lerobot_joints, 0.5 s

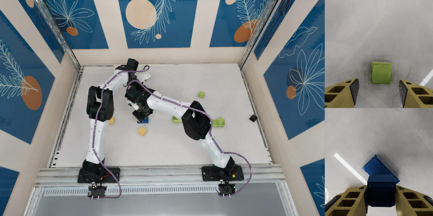R joints 54 132 115 -60 2 7, 300 98 65, 16 16 -97, 73 -68 1, 31. L joints -16 136 115 -48 14 33, 505 112 46, 25 -33 -91, -78 -63 1, 54. Camera -176 -5 939, 52 -1 -86, -2 -100 0
{"right_j1.pos": 54.4, "right_j2.pos": 132.2, "right_j3.pos": 115.0, "right_j4.pos": -59.7, "right_j5.pos": 2.2, "right_j6.pos": 7.2, "right_grip.pos": 33, "left_j1.pos": -16.3, "left_j2.pos": 136.1, "left_j3.pos": 114.6, "left_j4.pos": -48.5, "left_j5.pos": 14.4, "left_j6.pos": 32.8, "left_grip.pos": 58}

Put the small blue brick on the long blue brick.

{"right_j1.pos": 54.2, "right_j2.pos": 133.0, "right_j3.pos": 116.1, "right_j4.pos": -60.9, "right_j5.pos": 1.7, "right_j6.pos": 8.8, "right_grip.pos": 28, "left_j1.pos": -16.8, "left_j2.pos": 136.0, "left_j3.pos": 115.1, "left_j4.pos": -48.0, "left_j5.pos": 15.2, "left_j6.pos": 34.3, "left_grip.pos": 58}
